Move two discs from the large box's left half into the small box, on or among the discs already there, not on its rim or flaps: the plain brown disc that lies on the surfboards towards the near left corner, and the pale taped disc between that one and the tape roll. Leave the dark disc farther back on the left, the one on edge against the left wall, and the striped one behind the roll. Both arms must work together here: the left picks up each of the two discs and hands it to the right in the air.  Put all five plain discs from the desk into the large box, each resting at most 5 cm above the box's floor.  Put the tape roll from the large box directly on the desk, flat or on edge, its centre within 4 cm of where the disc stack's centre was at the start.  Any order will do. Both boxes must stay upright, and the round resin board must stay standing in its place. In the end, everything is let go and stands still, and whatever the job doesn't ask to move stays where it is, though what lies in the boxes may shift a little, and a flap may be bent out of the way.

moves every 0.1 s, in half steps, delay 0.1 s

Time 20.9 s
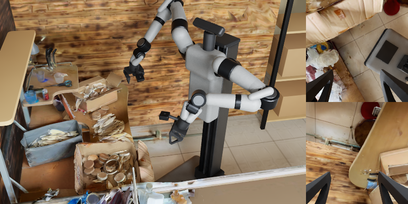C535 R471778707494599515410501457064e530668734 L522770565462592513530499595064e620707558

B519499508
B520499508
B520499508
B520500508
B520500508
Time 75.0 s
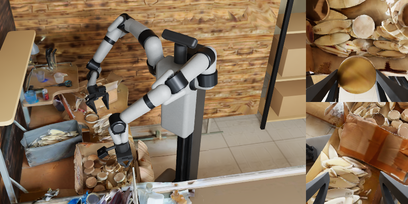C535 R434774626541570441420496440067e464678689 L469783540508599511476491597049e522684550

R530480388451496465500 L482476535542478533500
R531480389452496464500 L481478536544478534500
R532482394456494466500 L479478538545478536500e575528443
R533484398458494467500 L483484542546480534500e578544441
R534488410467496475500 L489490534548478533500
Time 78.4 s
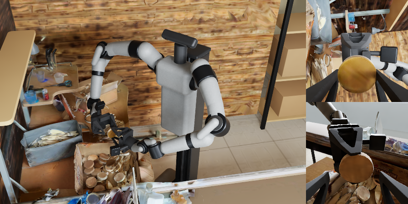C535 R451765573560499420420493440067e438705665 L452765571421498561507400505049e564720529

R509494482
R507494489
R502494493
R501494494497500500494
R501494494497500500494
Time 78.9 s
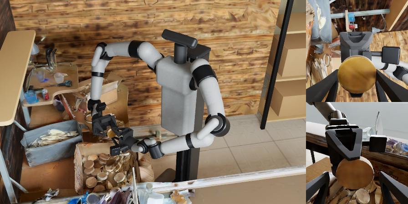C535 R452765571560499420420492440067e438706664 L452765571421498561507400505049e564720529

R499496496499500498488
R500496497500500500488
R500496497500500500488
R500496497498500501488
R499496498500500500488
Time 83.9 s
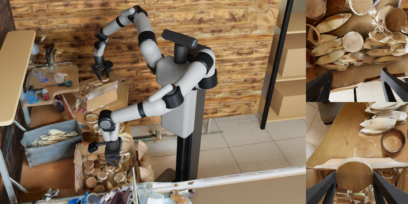C535 R429768700517596479423499436048e480669693 L459785544512599507502492600066e518698546

R487532591521502516500 L504576505e477532519
R487546570516500513500e468516495 L501570507e483528517
R489566540511498507500e449522488 L492544509
R493578524508498504500 L490526510
R502578509 L494512508
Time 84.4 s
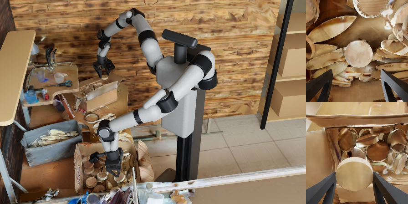C535 R425779720504600493422499438048e475673693 L460800543516599503504496600066e513705549

R496568501 L495504504
R496552498 L495502504
R500542497 L495500504
R501524502 L497500505e496488508
R503518500 L497500505e496488508
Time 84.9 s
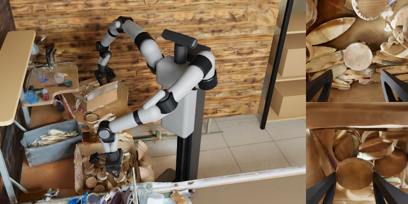C535 R425793721504600495423500437048e463680689 L460802544516599504504496600066e513706550

R501508502502500499514 L497496503
R502502506502502499513 L493494501
R504500505502502499509
R504500505
R503500503
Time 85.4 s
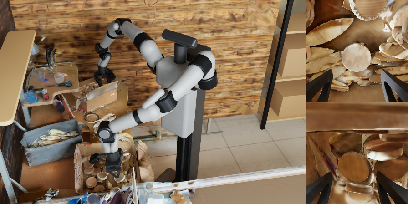C535 R425794720504600495423500437059e461682687 L459802544515599504504495600066e512705550

R503500503
R503500503
hold
hold
hold
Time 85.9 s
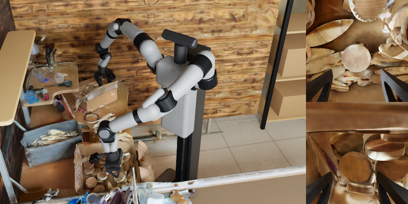C535 R425794720504600495422500437059e462681688 L459802544515599505504495600066e512705551

hold
R500490500 L501504502
R501482502 L501508502
R498458501 L503518500
R496440495 L504528499
R495422497 L508538501
R498416501e565456519 L508538501
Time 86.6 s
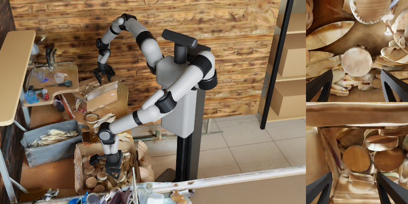C535 R425786721506600496422502437059e468677691 L459805544515599504503495600066e512707551

R501420502e552462509 L507534502
R509432508 L505530503
R515454509 L504522502
R507468505 L504514502
R503484497 L503508500
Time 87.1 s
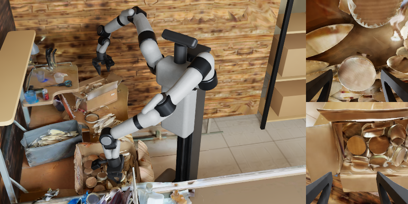C535 R425771722504600496422501438059e479670694 L460811544515599505503495600066e511711551

R501494494 L502504499
R500496497 L502504499498500501494
R500496497 L502502499498500501494
R500496497 L504502499500500500488
R497496497 L504502499500500500488
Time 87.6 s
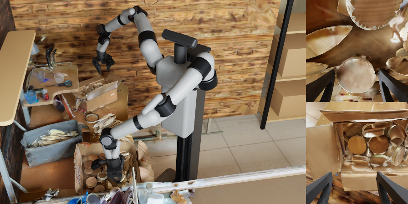C535 R425770721505600496422501437059e480670694 L460812545514599504504495600059e511712551

R499496498 L503500497500500500488
L500500500500500500488
L500500500500500500488
L501500502500500500494
L501500502500500500494
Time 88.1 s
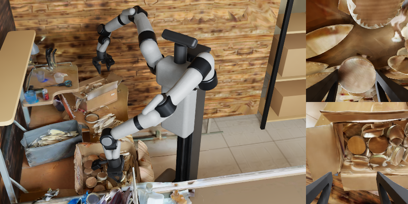C535 R425769721504600496422501437059e480669694 L460812544514599505504495600049e512712551

L500500500500500500494
L500500500500500500504
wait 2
R501500486496500498500 L500494500
R504500473493500495500 L500488500
R507498442484500490509 L500468500
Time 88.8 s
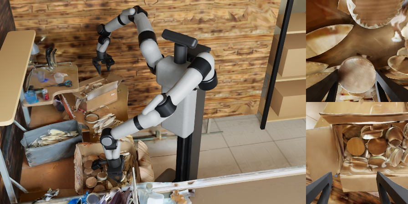C535 R425769720505600495422501437059e480669694 L460812544514599504504495600049e512712551

R511496419479498487509 L498448501
R516498391474498480506 L494420499
R519498375468500477500 L490402498
R520498370467500475500 L490396503500498503500
R521498374468498474500 L489396506503496503500
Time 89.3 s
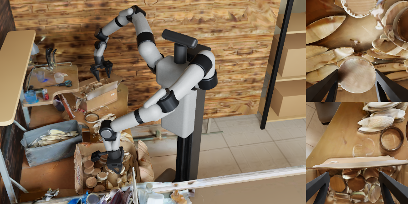C535 R428769697517595474422497437067e478668692 L461801547514599506504493600049e514704549

R520500367466496474500 L490410510511492507500
R520500367466498474500 L490422513519488513500
R520500367467498475500 L492444519529482520500e545458476
R520498367467498475500 L491458520537478524500e553474467
R520500367467498475500e451522481 L492466519542476525500
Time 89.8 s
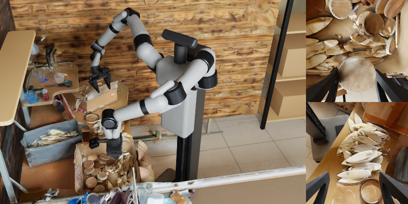C535 R433767661538575446422495438067e470671689 L458782552502597525495476597049e522693544

R520500367466498474500e445528480 L492470522546474527500
R523502367466498474500 L490474526548472527500
R527502369467496473500 L490474526548474528500
R525498366466496474500 L490472526548474528500
R520498364466496474500 L490472526548474528500
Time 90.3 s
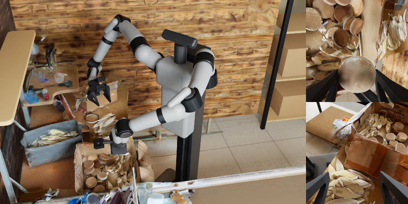C535 R437766628551547428421492439067e458679685 L456776559472577557486438577049e538695535

R523500364466498474500 L492472525548474528500e568548470
R522498363466498474500 L492472525548474528500e567556474
R526498370467498475500 L492472525550472526500
R523498377471498477500 L493476524550474526500
R529500396478498482500 L491472523547474529500
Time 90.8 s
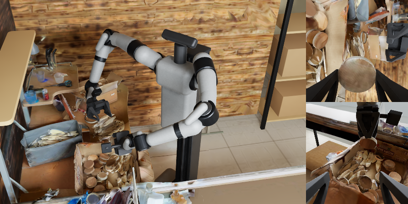C535 R442765596559513420421491440067e445695677 L454771567443539572490410541049e553707529

R527502410484500487500 L491472523546476527500
R526504434492500494500 L495476519538480521500e541564500
R526504453497498497500 L496480514532484517500e537562504
R518502472 L496486508520488512500
R513500481 L498492504512492508500
